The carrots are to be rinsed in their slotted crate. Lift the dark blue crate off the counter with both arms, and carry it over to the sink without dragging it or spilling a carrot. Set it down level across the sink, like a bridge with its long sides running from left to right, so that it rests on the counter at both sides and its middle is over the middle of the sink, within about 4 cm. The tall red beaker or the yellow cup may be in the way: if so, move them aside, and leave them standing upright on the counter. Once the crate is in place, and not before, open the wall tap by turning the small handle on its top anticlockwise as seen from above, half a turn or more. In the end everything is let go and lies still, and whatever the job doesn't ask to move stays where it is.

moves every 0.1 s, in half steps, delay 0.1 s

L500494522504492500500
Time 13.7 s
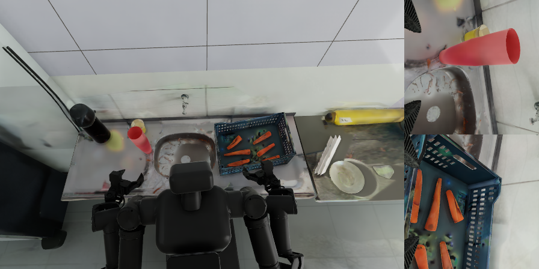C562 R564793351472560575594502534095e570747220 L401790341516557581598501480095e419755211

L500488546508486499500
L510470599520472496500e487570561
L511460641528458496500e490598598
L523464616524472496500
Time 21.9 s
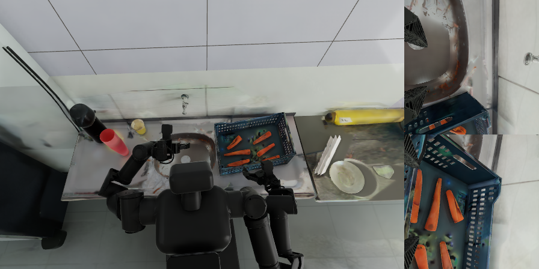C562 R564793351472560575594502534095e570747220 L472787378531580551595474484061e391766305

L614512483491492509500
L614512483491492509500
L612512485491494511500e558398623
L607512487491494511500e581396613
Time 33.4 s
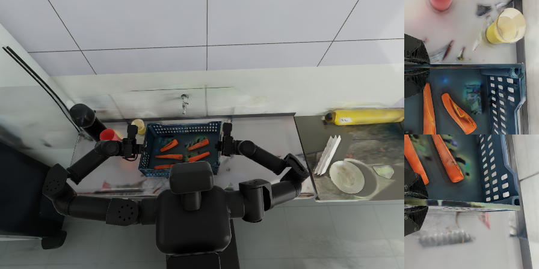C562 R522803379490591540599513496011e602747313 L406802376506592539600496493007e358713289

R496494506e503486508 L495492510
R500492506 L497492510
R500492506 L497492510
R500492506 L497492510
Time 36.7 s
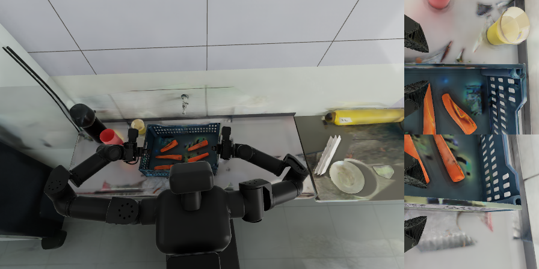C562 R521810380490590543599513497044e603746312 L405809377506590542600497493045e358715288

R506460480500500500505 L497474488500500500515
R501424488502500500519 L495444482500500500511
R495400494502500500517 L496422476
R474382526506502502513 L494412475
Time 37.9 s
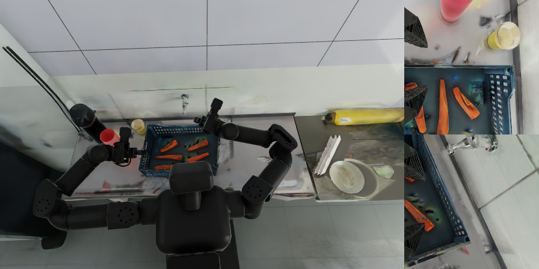C562 R496762400488586549589531467064e584724343 L404788366506591541600497493059e356713275

R413420579509522515500 L500496504
R422450576503518510500 L500496502
R424472572501512508500
R443484558500508506500e438464519
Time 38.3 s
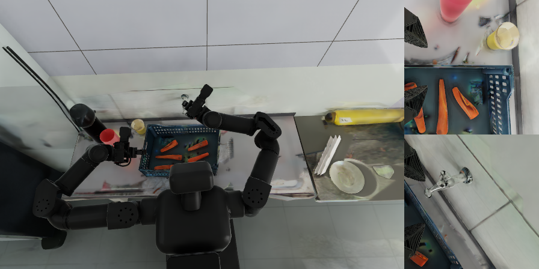C562 R478750418488583554579541454064e566714353 L404787366506591542600497493059e356713275

R456490543500506504500e455460512
R482486527
R493492507
R498496502
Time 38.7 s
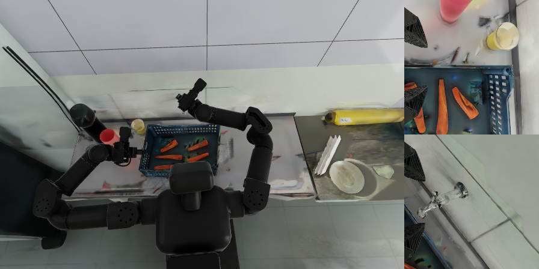C562 R473749423488584554577542452064e558710355 L404787366506591542600497493059e356713275

R498496502
R498496502
hold
hold
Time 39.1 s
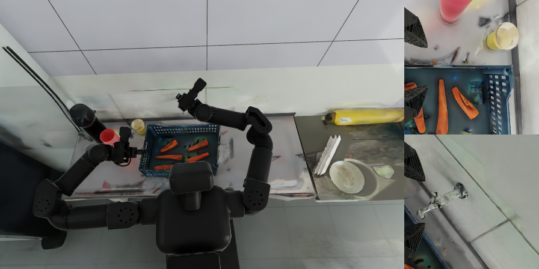C562 R473749423488583554577542452064e558710355 L404787366506591542600497493059e356713275

hold
R499512510500500502495
R496526520500498500495
R498546528498498500491
R495556534498500500493e486500503
R498548526e488492501
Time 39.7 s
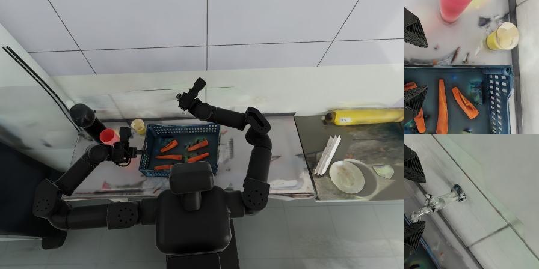C562 R471756429486583553577543453056e556711355 L404787366506591542600497493059e356713275

R501526518
R499508508502500498460
R500504502500500500460
R500502500500500500460
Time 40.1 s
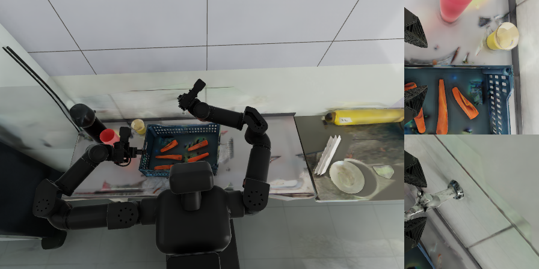C562 R471759431487583554577542453041e555711356 L404787366506591542600497493059e356713275

R500502498500500500465
R500502498500500500465
R500502498500500500465
hold
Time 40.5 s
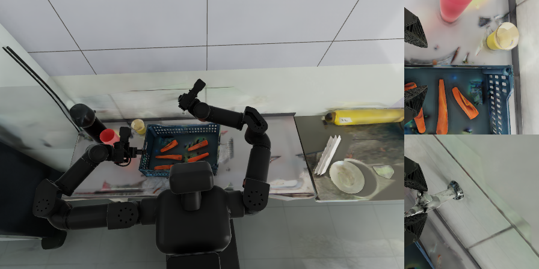C562 R471759431487583554577543453035e555711356 L404787366506591542600497493059e356713275

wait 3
R500502498501488492490
R500502498503476484490
R500502500504462474490
R500502498507452468490
R502502498507446464490
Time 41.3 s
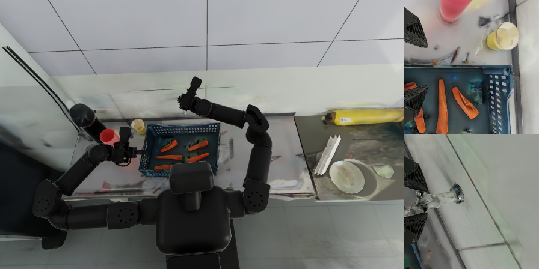C562 R471759431487583554592530477035e555706355 L404787366506591542600497493059e356713275

R502502498509442461490
R502502498509442461490
R504504498507442458490
R504504498507442458490
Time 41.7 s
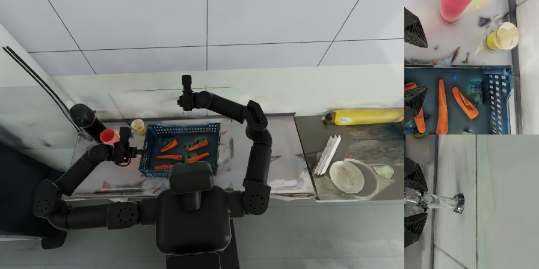C562 R471759431486583554599508515035e552699355 L404787366506591542600497493059e356713275

R504504496509444459490
R504504496509444459490e456476496
R506504497507444460490e456480494
R506504497507448462490
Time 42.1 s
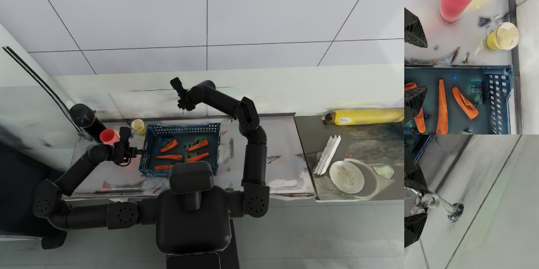C562 R470759431486583554582479554035e544692354 L404787366506591542600497493059e356713275

R506504498507452464490
R506504498507452464490
R506504497509450463490
R508504499509450463490
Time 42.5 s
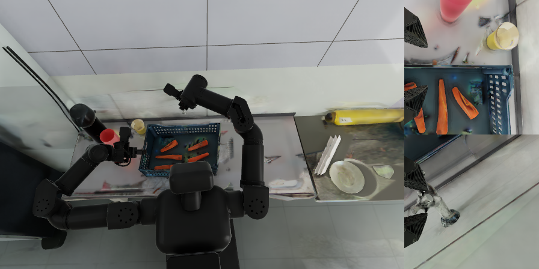C562 R470759431486583554549459577035e538687352 L404787366506591542600497493059e356713275

R508504499509450463490e503480492
R510504499509448463490e510482495
R508504499509448465490
R510504501509446463490
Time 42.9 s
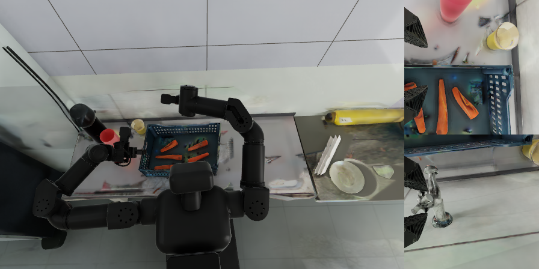C562 R470759431486583554505446584035e538682350 L404787366506591542600497493059e356713275

R510504501509442459490
R512502501509442459490e519482493
R512502501509444459490e522492498
R510504501509444461490
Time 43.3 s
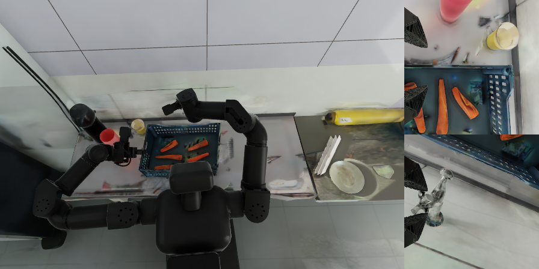C562 R470759431486583554449448568035e541676348 L404787366506591542600497493059e356713275

R510502501509440459490
R512502503509440459490
R512502503509444461490e518506503
R510502503509456469490e519516510
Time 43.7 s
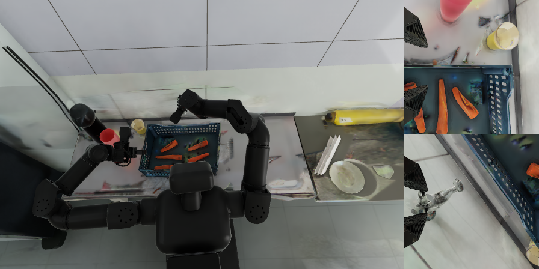C562 R470759430486583554415462537035e543673347 L404787366506591542600497493059e356713275

R510502503504466476490
R510502503501482486490
R510502505
R510502503
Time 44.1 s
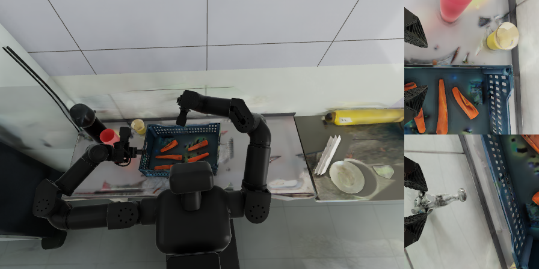C562 R470759430486583554405473517035e544675347 L404787366506591542600497493059e356713275

R510502503
R510502503
R510502503
R510502503
R510502503
R506500500500502498528
R502500500502500500528
R502492496502500500525
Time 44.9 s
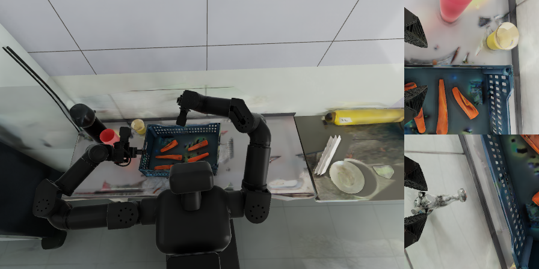C562 R470760430486583554405473517051e545675347 L404787366506591542600497493059e356713275

R503482492500500500511e522508504
R511438467e547486490
R515404439
R510400447
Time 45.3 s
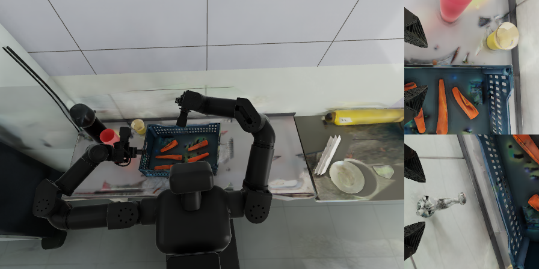C562 R472753425487584553405475517061e550673346 L404787366506591542600497493059e356713275

R509418465
R505460482e523492492
R500482496e512504501
hold
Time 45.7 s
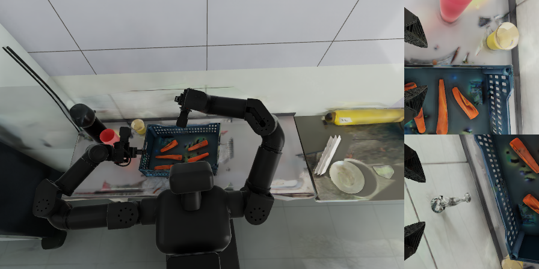C562 R473741418486583554405474517061e556667342 L404787366506591542600497493059e356713275

hold
hold
hold
hold
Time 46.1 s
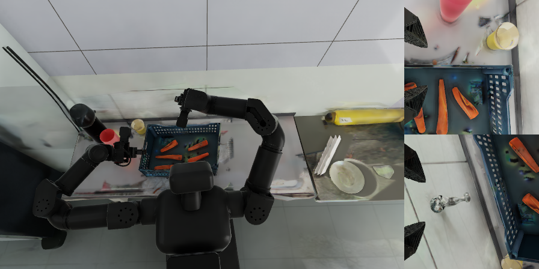C562 R473741418486583554405473517061e556668342 L404787366506591542600497493059e356713275

hold
hold
hold
hold
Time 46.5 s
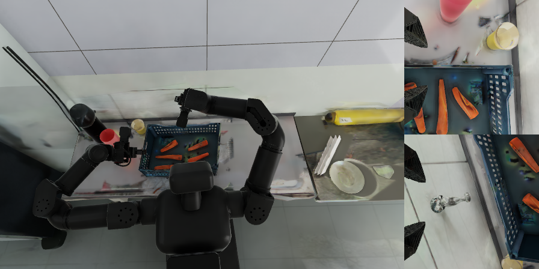C562 R473741418486583554405473517061e556668342 L404787366506591542600497493059e356713275

hold
hold
hold
hold
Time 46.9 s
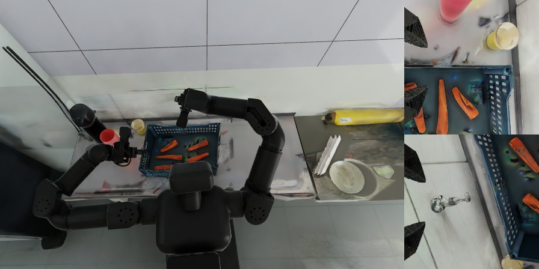C562 R473741418486583554405473517061e556668342 L404787366506591542600497493059e356713275

done
